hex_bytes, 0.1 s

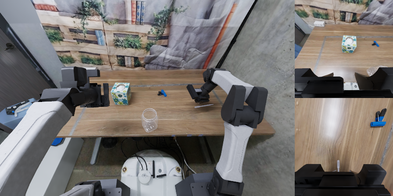R 354 559 511, -22 96 16, -21 -20 96, 45. L -233 398 348, -3 66 75, 100 0 4, 74. Camera 627, -1 72 69, 100 1 0

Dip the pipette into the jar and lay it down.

800800800800800800608800800800800800800000
